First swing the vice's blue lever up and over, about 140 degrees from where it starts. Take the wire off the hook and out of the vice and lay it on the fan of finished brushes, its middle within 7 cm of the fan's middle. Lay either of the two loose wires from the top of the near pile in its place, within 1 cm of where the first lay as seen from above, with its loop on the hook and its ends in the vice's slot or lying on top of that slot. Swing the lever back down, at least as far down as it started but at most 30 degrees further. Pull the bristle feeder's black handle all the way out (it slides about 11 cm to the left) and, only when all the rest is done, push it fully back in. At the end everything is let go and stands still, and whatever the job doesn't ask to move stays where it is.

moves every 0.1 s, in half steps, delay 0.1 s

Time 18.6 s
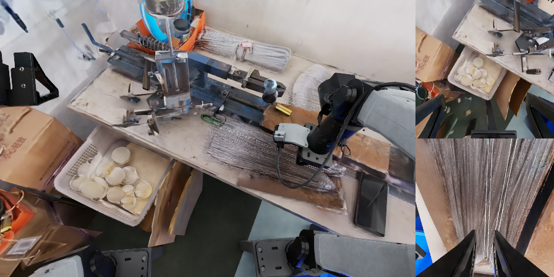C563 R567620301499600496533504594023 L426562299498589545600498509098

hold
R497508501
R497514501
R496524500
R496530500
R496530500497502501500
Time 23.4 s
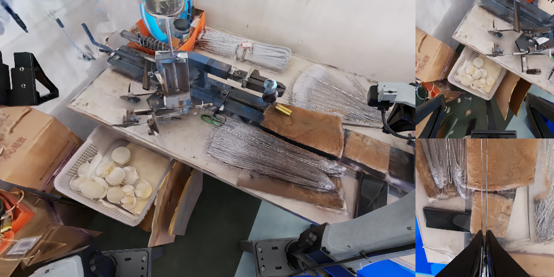C563 R609594313495600498533504594007 L426562299498589545600498509098

R497492514506502502494
R498490510506502502494
R498490510
R498490510
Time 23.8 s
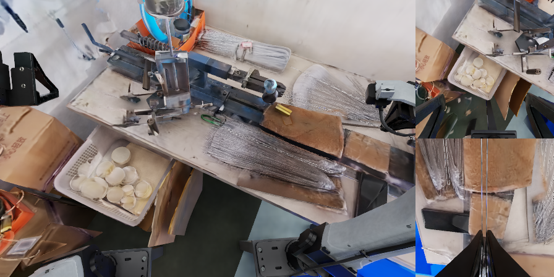C563 R609594313494600498534504594007 L426562299498589545600498509098

R500490511
R500490511
R501490509
R500494504
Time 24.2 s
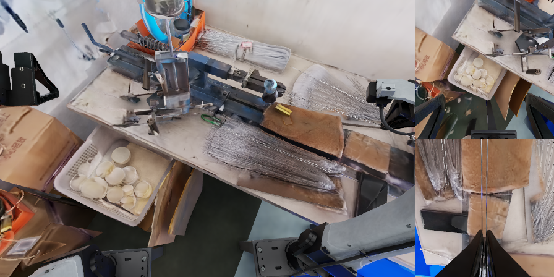C563 R609594314494600500534502594007 L426562299498589545600498509098

hold
hold
hold
hold
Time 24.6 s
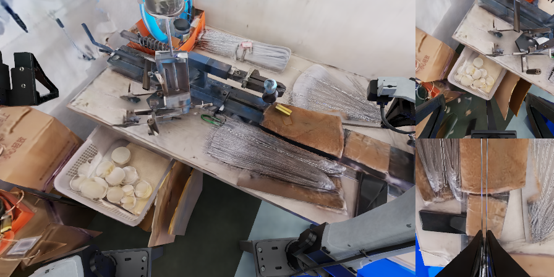C563 R609593315494600501534501594007 L426562299498589545600498509098

hold
R502502501499502497494
R502504501499504497494
R506508502499508497494
R507514505498510495494
R505520504495512496494
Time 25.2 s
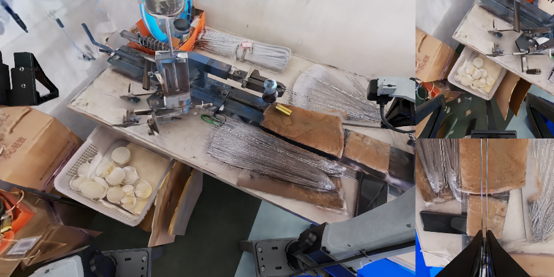C563 R609593315493600501536502593007 L426562299498589545600498509098

R505526504496510494494
R503526499495508496494
R500524494494504498494
R498518493494502498494
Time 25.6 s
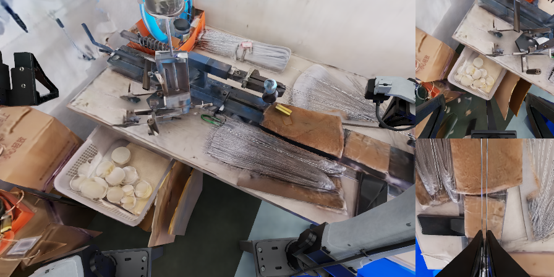C563 R610595316495600501540501591007 L426562299498589545600498509098

R500516494
R500514494
R500514494
R500514494
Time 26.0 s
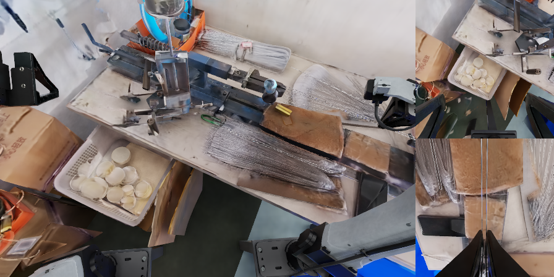C563 R610596316495600501541501591007 L426562299498589545600498509098

R500510494
R500504496
hold
hold
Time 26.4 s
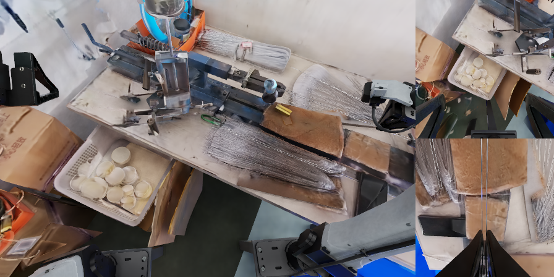C563 R610597315495600499541503591007 L426562299498589545600498509098

hold
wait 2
R500498500500500500517
R500498500500500500517
R500498500500500500513
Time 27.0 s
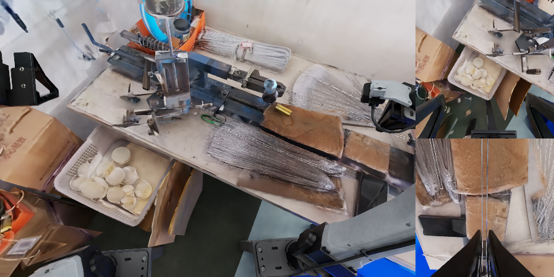C563 R610598315496600499541503591022 L426562299498589545600498509098

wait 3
R499490502
R499484502
R496466505509504499500
R490448509513506499500
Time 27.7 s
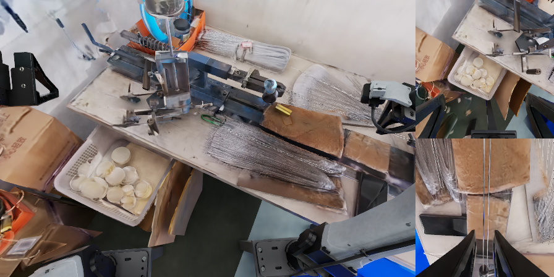C563 R610597315496600498541504591023 L426562299498589545600498509098

R467426513533518502500
R443404518554528504500
R408392520578542509476
R382398520590552518476
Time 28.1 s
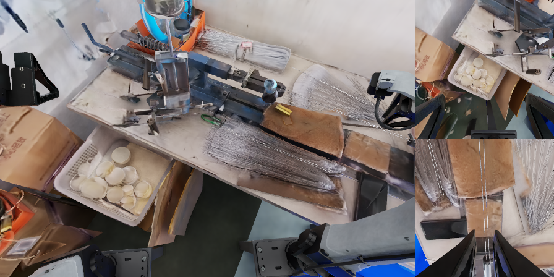C563 R606588316499599516548487587014 L426562299498589545600498509098

R363412521590554527494
R354424522586554534500
R353442524573550538500
R359456524562550539500
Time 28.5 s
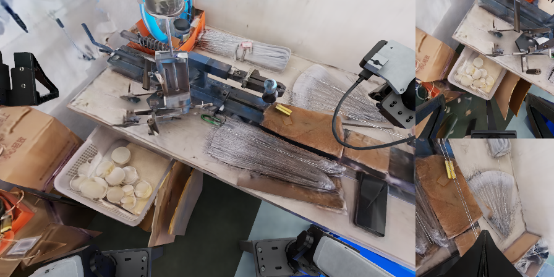C563 R581569321504572569566446552000 L426562299498589545600498509098

R374470525551552535500
R390478528544556530500
R407482530540560524500
R416480533539560520500
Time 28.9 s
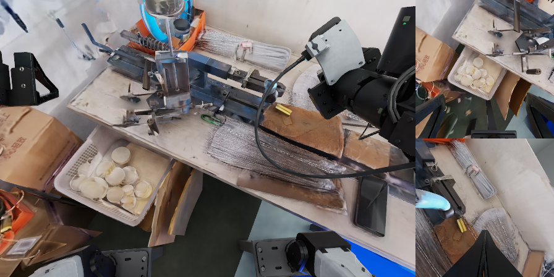C563 R553563326503550587578445529000 L426562299498589545600498509098

R422488540532556512500
R425498543524550510500
R435512545517540505500
R440506547517530507500
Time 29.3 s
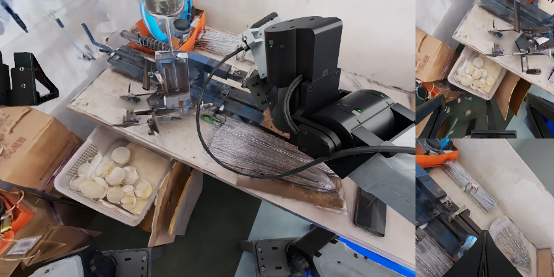C563 R535566332514542590583445513000 L426562299498589545600498509098

R464522537515524506500
R477542532512518507500
R505556515509512504500 L509506499502500501500
R526576500503508499500 L517514500504500500500
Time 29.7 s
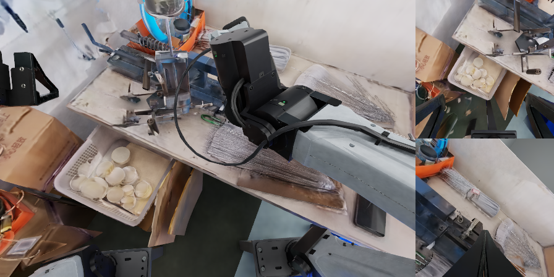C563 R527573338521535591585448501000 L426562299498589545600498509098

R550558488499506497500 L537530498508500501491
R565528483499506497500 L554538493512498503491
R578492477 L569552489516496502487
R579468475 L573560488518492503491
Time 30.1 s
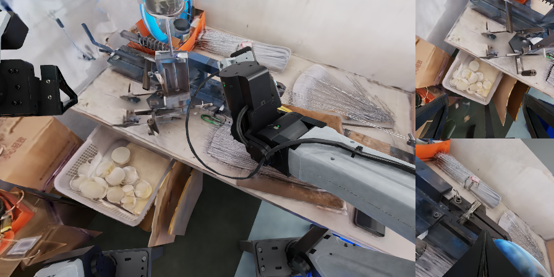C563 R536582334524537590585447500000 L435568300499585552600498504085

R582478472 L576568487516490502488
R589488471 L573570488516488502491
R589506471 L569572489518484503487
R586522472 L565572489520482504491
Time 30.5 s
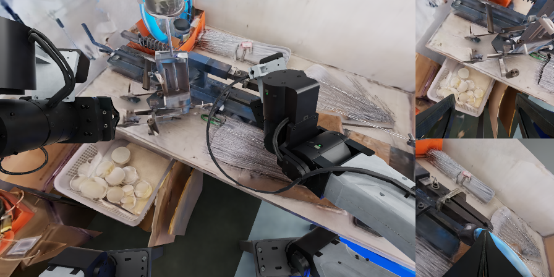C563 R549582329522537590586449500000 L452580299501579561600498500069

R572542477 L559570493520480504488
R550560481 L553568497520480504491
R530574488495494496500 L538562507517480505491
R521578491495494496500 L526558515516480504495
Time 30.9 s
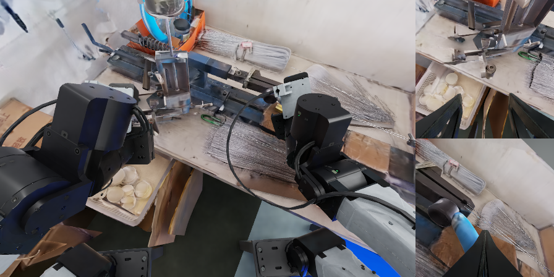C563 R560591325525535590586449496000 L466592299501572569600498501054

R508568497495494496500 L506556528510482506500
R500566500494496498500 L495554535506486507500
R495556502494498498500 L486552540504490506500
R492550503 L483552543500494506500
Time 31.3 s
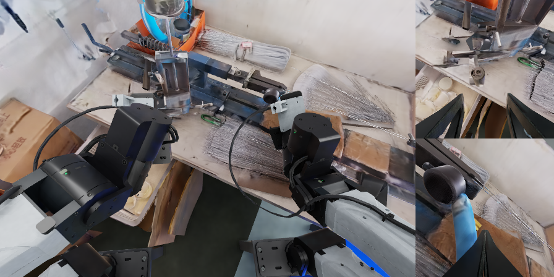C563 R560599324524534591585448497000 L470599304498568573600497506052

R491542505 L479550537497496507500
R488536504 L485548533495502507500
R493528502 L492540520495504507500
R497520501 L495532513495506507500
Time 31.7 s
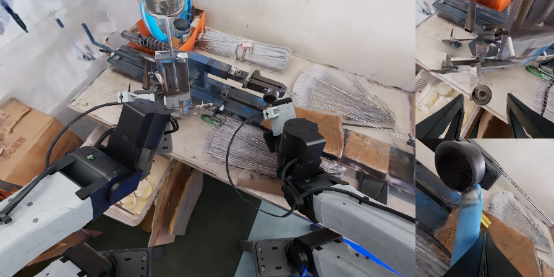C563 R558606325523536591585447500000 L467606312494567574600498510052

R500512500 L498522506496504505500
R500508500 L497516501497504503500
R500504500 L499512497
R502504501 L497512497
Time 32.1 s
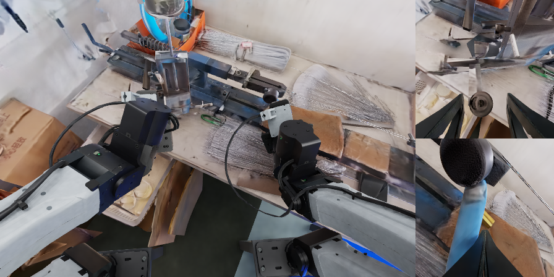C563 R558607326523536590585447499000 L467607313495567574600499509052

R502504501 L497512497
L497510497
L498508499
L498504499
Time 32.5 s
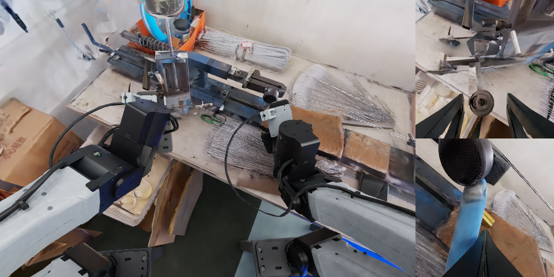C563 R558608326524536590585447499000 L467608313495568573600499508052

L498504499
hold
hold
R504492495 L500500500500500500472
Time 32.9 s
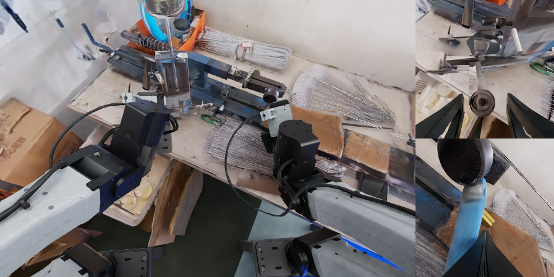C563 R558608326524536590585447499000 L467609313495568573600500507052

R510484491 L500500500500500500472
R521458480499500502514 L500500500500500500477
R528436472498500506507 L500500500500500500490
R533398472493500517515 L496500499500500500495
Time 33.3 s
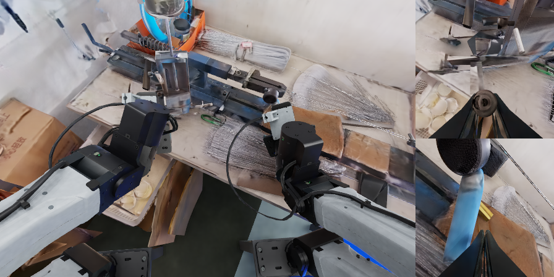C563 R561607320525542587584446502008 L466609313494568573600500508020

R530364478490500526510 L490500498500500500495
R522332483484502541532 L474500496500500500495
R516324482475502552526 L455500495500500500505
R511326483468504560539 L436500492
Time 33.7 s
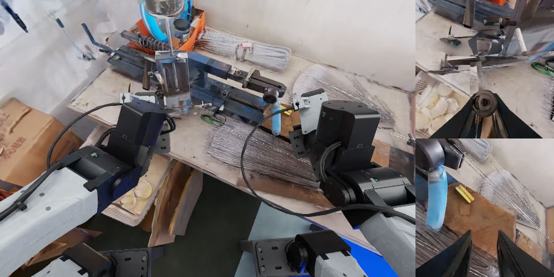C563 R570589313524563573591458506043 L464609312495568573600500507020

R506328485466504564528 L430500492
R498354488468500558532 L426500490
R495368491474498554520 L426500490
R491400494485496544517 L426500490
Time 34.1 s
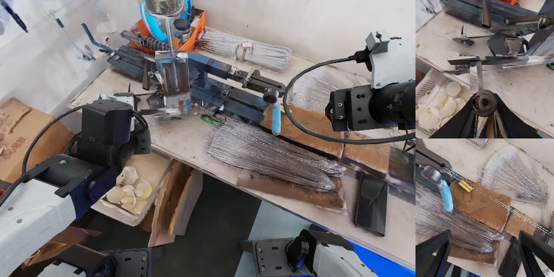C563 R574569308510585552599485506085 L454609312495568573600500507020

R491418501496494531508 L427500488
R487450501503492519500 L433500489
R488468502506492511500 L442500490
R490478498506494507500 L459500490
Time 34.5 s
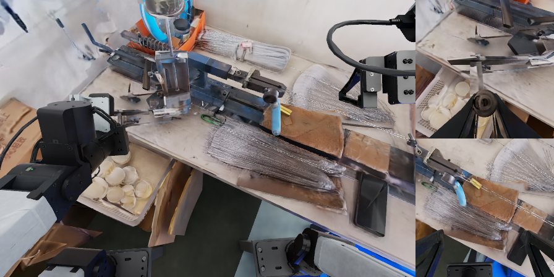C563 R574560308498589545600500505097 L442609311495568573600500507020

R493480497505494504500 L471500493
R494480498506494502500 L483498493
R496482499506496502500 L485500494
R496486499504496501500 L483498493500494500500
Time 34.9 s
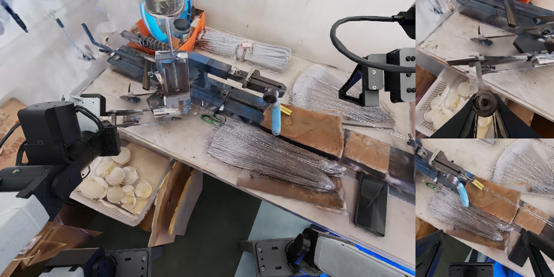C563 R574559308496589546600501506097 L439609311498568573600499504020

R498492499 L483500493500492500500
R498496499 L483498493500492500500
L483500493499492502500
L483498493499492502500
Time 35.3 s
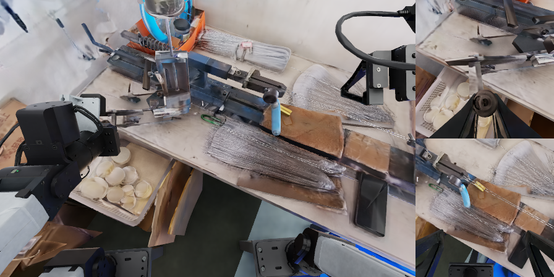C563 R573557308495588547600502508097 L439609311498568573600499503020

L483498493500490500500
L491498494500490500500
L498498495499490502500
L517498496499492502500
L530498499500490500500
L553498502501492498500
L566498502501492498500
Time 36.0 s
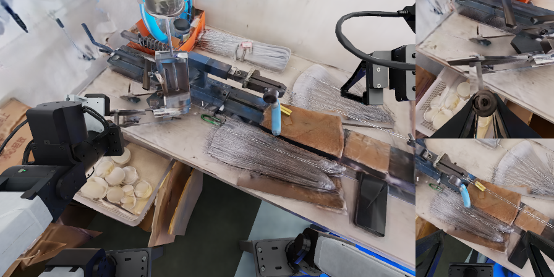C563 R573557308495588547600502508097 L443609311496568573600500505020

L571498505498492499500
L573498505498492499500
L569498506498492499500
L566498507498492499500
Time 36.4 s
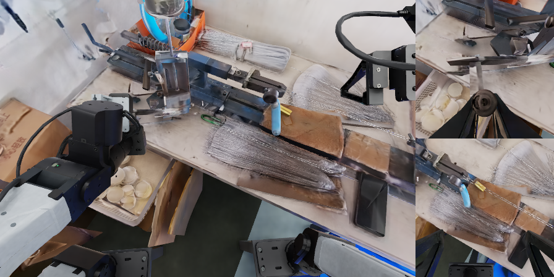C563 R573557308495588547600502508097 L454609312496568573600500505020

L560498506498492499500
L555498507500492500500
L543498506500494500500
L533498504500494500500
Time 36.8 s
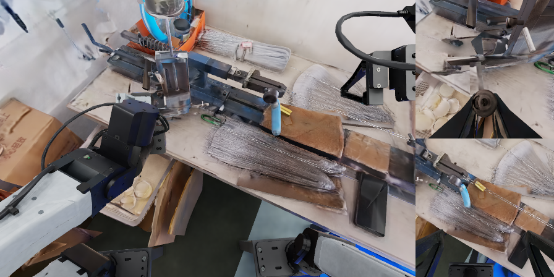C563 R573557308495588547600502508097 L465609313496568573600500506020

L522498504498494499500
L517498505
L518498503
L518498503
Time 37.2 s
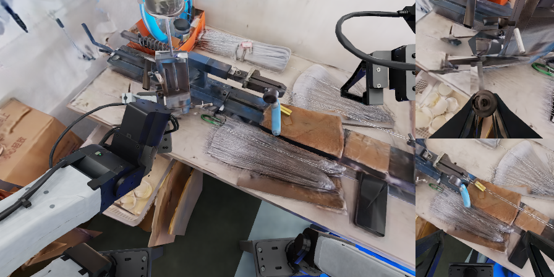C563 R573557308495588547600502508097 L466609313493568573600501509020

L518498503
L518498503
L518498503
L518498503
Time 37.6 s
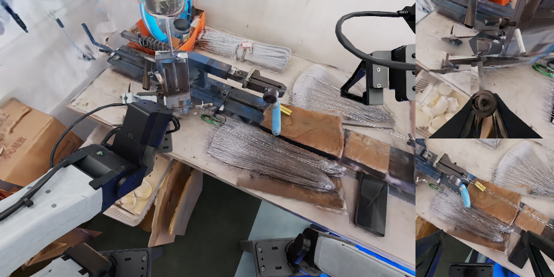C563 R573557308495588547600502508097 L466609313492568573599501510020

L518498503
L518498503
L518498503500504500535
L518498503500504500535
L513488499501502498518
L509476495
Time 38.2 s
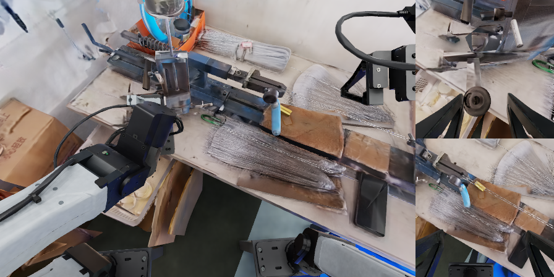C563 R573557308495588547600502508097 L468611312493569572600502508053

L505462483
L504446474507498494500
L503428465512496492500
L501420460514496493500
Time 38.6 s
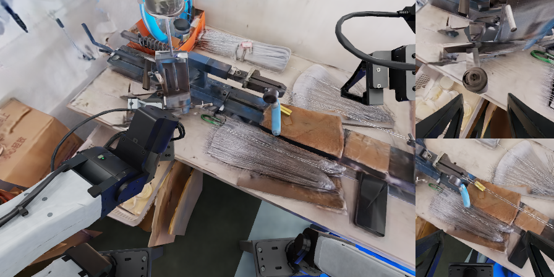C563 R573557308495588547600502508097 L469608306494572569600503505054

L496424460513494494500
L494426467513492494500
L493440480513490494500
L494450489513490494500
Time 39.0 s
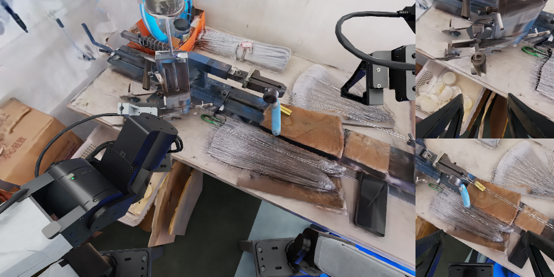C563 R573557308495588547600502508097 L469601299496572569600503504054

L493464497512490496500
L493470502510490497500
L492472503510492497500
L491474505510492497500
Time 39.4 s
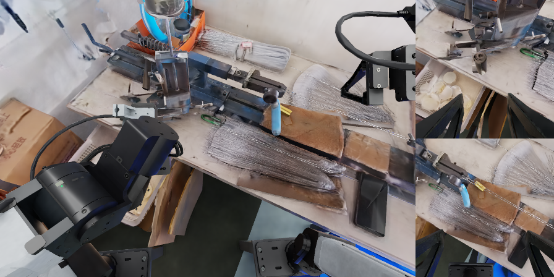C563 R573557308495588547600502508097 L469599297495571570600502505054

L494474504510494497500
L494476504510494497500
L494478504507496498500
L495488502
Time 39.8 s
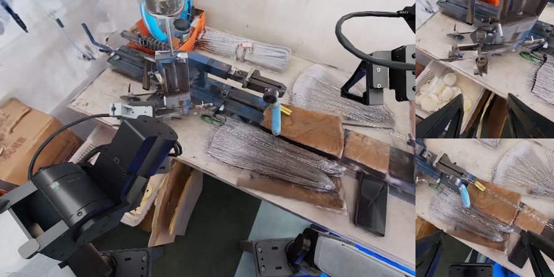C563 R573557308495588547600502508097 L469597298495569572600501507054

L497494501
hold
hold
hold
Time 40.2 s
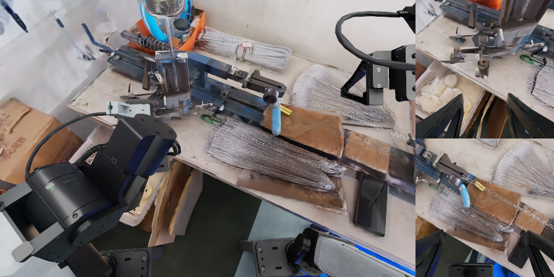C563 R573557308495588547600502508097 L468596298494568573600501508054

hold
hold
hold
hold
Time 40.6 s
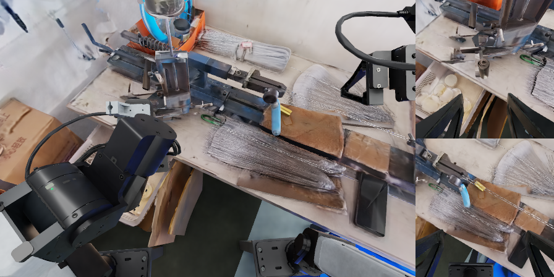C563 R573557308495588547600502508097 L468596298494568573600501508054

hold
hold
hold
hold
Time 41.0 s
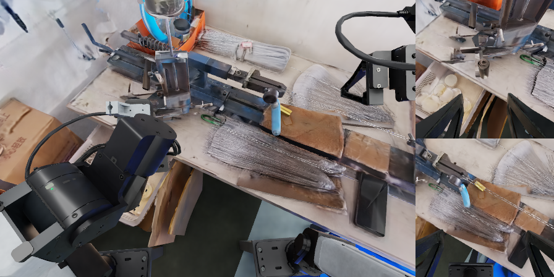C563 R573557308495588547600502508097 L468596298494568573600501508054

hold
hold
hold
hold
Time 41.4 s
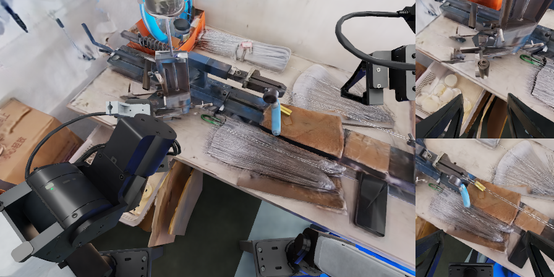C563 R573557308495588547600502508097 L468596298494568573600501508054

done
